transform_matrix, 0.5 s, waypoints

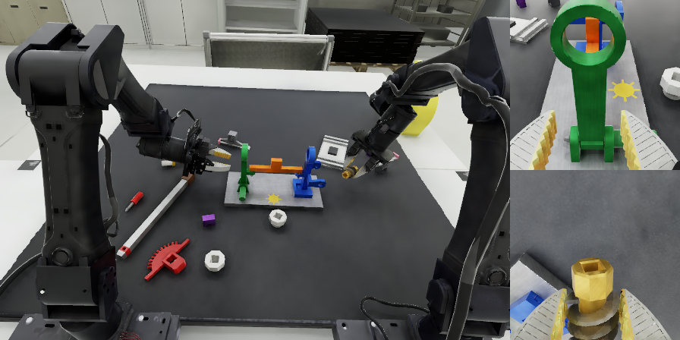R 383 -221 69, 0 35 -94, -70 -67 -25, 27. L 360 107 101, 3 -96 -26, -100 -2 -1, 35. Camera -155 38 522, 76 -1 -65, 2 -100 4
right matrix: 0.718 -0.696 -0.005 0.383 -0.652 -0.674 0.347 -0.221 -0.245 -0.246 -0.938 0.069; gripper: 0.027
left matrix: -0.008 -1.000 0.026 0.360 -0.263 -0.023 -0.964 0.107 0.965 -0.014 -0.263 0.101; gripper: 0.035

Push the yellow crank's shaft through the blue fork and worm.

right matrix: 0.907 -0.420 -0.038 0.371 -0.312 -0.727 0.611 -0.191 -0.284 -0.542 -0.791 0.077; gripper: 0.000
left matrix: -0.009 -1.000 0.026 0.360 -0.263 -0.022 -0.965 0.107 0.965 -0.016 -0.262 0.101; gripper: 0.036
